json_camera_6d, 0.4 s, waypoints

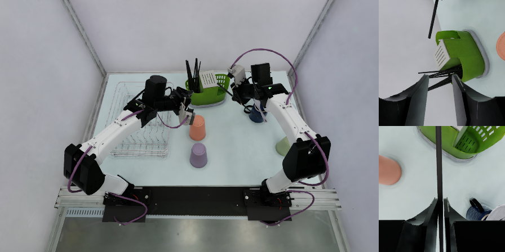R 200 -129 928, -48 -16 86, 70 -66 27, 6. L 6 -118 848, 86 -11 50, -22 81 55, 33. Camera 960, -2 -50 -86
{"right": {"position": [0.200, -0.129, 0.928], "rotation": [-0.526, -0.735, -0.429, 0.701, -0.660, 0.270], "gripper": 0.006}, "left": {"position": [0.006, -0.118, 0.848], "rotation": [0.467, 0.582, -0.666, -0.216, 0.805, 0.552], "gripper": 0.033}}

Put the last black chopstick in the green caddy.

{"right": {"position": [0.089, -0.177, 0.924], "rotation": [-0.030, -0.994, -0.106, 0.720, -0.095, 0.687], "gripper": 0.000}, "left": {"position": [0.024, -0.114, 0.859], "rotation": [0.410, 0.681, -0.607, -0.340, 0.731, 0.591], "gripper": 0.034}}
